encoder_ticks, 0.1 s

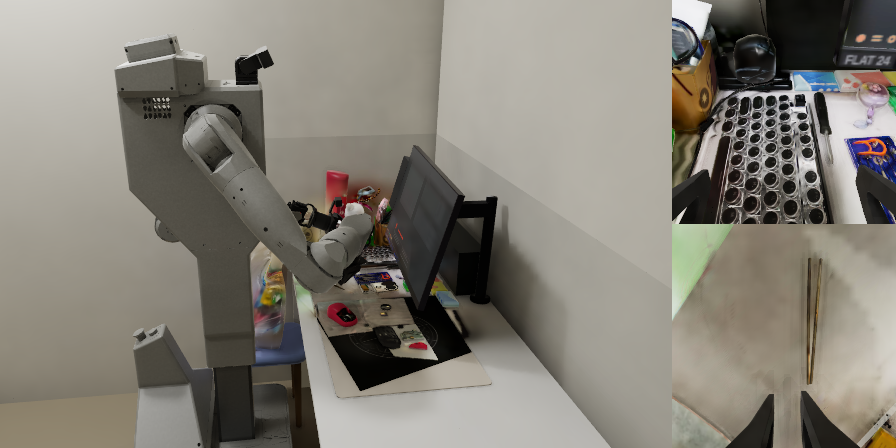R joints -40 -34 75 102 20 -25 80, 377 14 44, -26 18 -95, 78 61 -10, 16. L joints -32 4 2 -125 5 26 0, 440 235 131, 92 -3 -38, -2 -100 2, 89. Camera 113 -1745 893, 13 93 -34, 99 -14 0
1592,1664,2903,3208,2280,1762,2961,16,1687,2090,2068,625,2108,2344,2053,89

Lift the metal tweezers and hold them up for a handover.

1577,1674,2915,3192,2264,1769,2955,16,1687,2090,2068,625,2108,2344,2053,90
